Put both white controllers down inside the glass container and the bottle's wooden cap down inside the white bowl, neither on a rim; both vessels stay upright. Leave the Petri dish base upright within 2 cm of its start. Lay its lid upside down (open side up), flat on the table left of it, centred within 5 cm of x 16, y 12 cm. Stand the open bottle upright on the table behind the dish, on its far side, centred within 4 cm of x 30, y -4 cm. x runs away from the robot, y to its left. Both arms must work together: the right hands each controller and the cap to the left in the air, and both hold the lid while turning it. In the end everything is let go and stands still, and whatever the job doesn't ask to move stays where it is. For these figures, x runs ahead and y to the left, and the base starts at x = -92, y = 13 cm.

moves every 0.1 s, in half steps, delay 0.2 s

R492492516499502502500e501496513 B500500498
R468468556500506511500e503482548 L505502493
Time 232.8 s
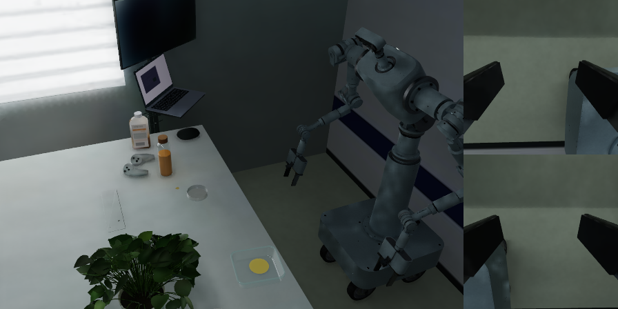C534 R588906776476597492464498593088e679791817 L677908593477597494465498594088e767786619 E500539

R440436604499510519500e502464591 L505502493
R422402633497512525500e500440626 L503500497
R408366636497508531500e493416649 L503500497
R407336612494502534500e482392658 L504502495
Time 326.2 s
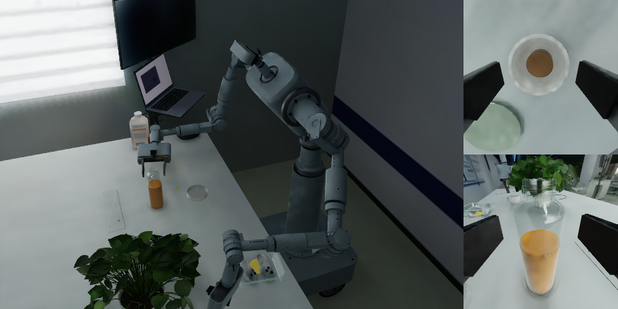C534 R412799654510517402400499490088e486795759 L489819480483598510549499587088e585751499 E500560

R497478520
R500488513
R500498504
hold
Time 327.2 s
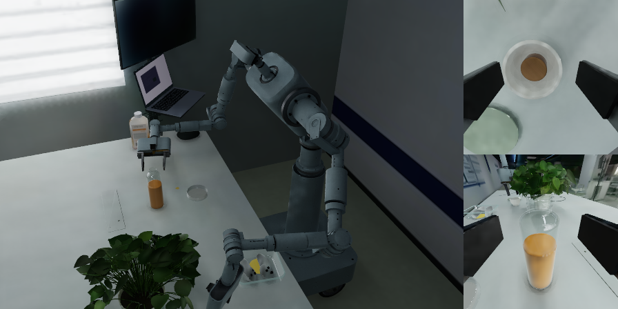C534 R411796657509516402400499490088e485795761 L489818494484597520558493581088e586754501 E500560

L557458740543564510500e510546531
L547466650529542508500e511530521
L521486554512516502500e504512508
L503498510
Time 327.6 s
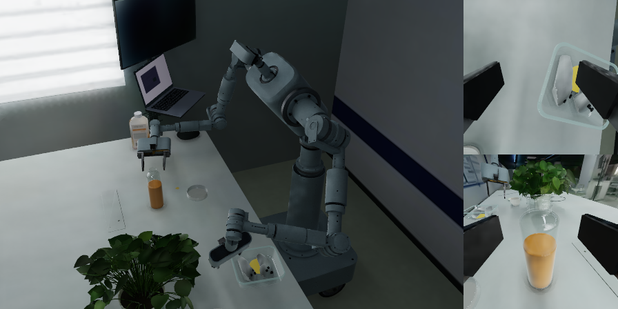C534 R411796657509516402400499490088e485795761 L499811543495584554587477543088e587761506 E500560

hold
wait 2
L490508516503500503500e497508508
L468526559511504510500e486532527
L443548615522508516500e470562553
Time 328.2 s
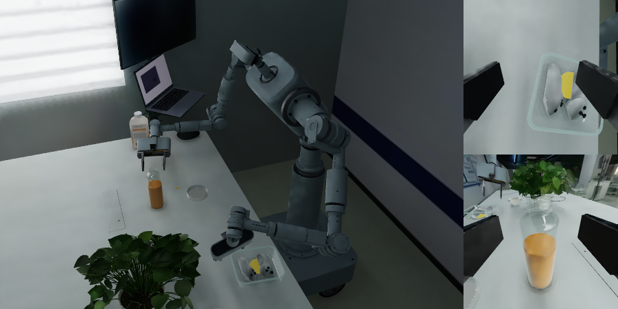C534 R411796657509516402400499490088e485795761 L498811544495583555588477542088e586765509 E500560

L425562669530510522500e461584584
L420564711537510526500e459596611
L420554741541506528500e466598634
L427536757543502529500e471590654
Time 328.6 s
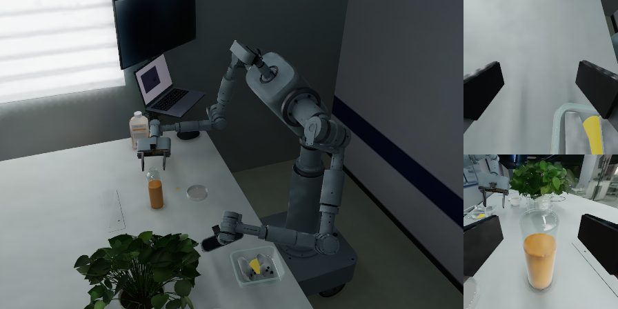C534 R411796657509516402400499490088e485795761 L482823578485568572594486532088e581779525 E500560

L437514752541498528500e481576661
L450496729537496522500e488556655
L462484697530494517500e494538638
L473478650522494515500e499522608
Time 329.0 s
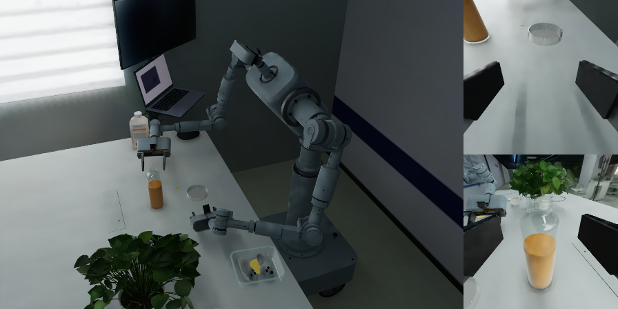C534 R411796657509516402400499490088e486795761 L467828630473539588595497531088e576795554 E500560

L487484587514496507500e502510565
L496494533e500504523
L500500506
hold
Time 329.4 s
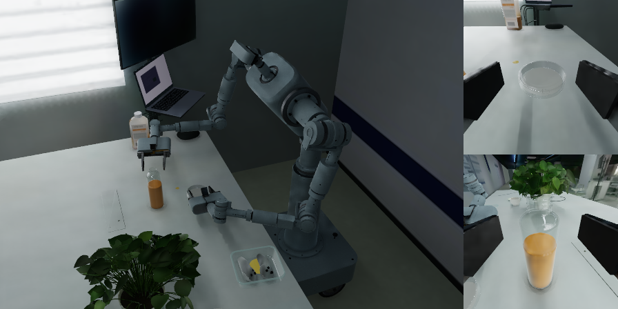C534 R411796657509516402400499490088e486795762 L463824652468527591594499533088e576799572 E500560

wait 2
R546544525506492502500e522508538
R658636586515474506500e575516621
R749684634520458503500e614506676
R659610589513474499500e570496609
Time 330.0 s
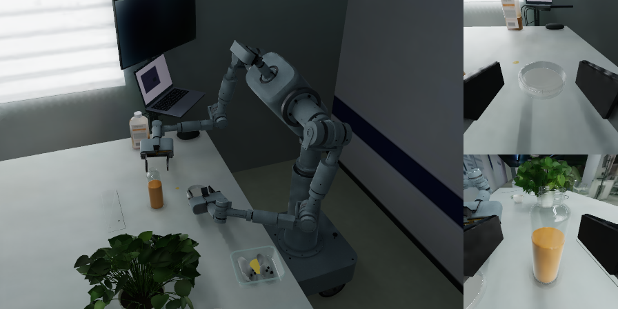C534 R426808664518521404402496481088e492796770 L463824651468527591594500534088e576799572 E500560

R597558555506486496500e542492565
R559528530501490498500e525494537
R519512511
hold
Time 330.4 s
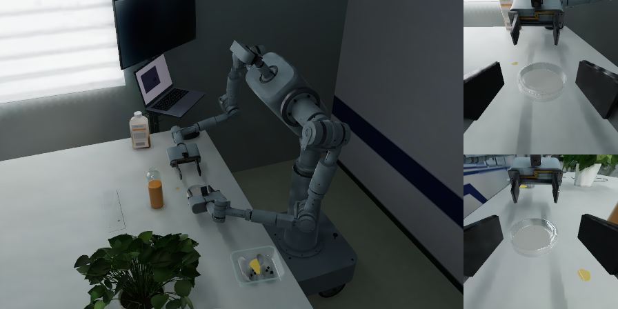C534 R454827681532527409406500466088e505796791 L463825653469527591595500532088e575799572 E500560

hold
hold
R500508494 L502510501
R501518490 L503520503
R502518488 L503522503
